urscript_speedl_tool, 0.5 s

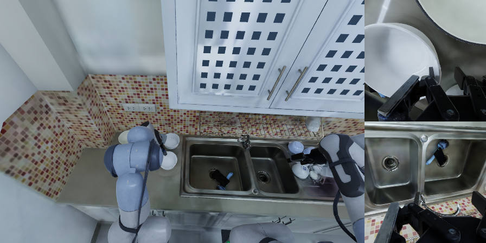R 590 778 415, -32 91 25, -95 -32 -3, 88. L -142 1105 673, 29 96 -1, -52 16 84, 41. Camera 1345, 0 74 67, 100 0 0

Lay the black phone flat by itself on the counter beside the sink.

speedl(in_tool([0.000, 0.000, 0.000, 0.00, 0.00, 0.00]), a=5) # right
rq_move(0) # right
speedl(in_tool([0.001, -0.001, 0.001, 0.00, 0.00, 0.00]), a=5) # left
rq_move(139) # left
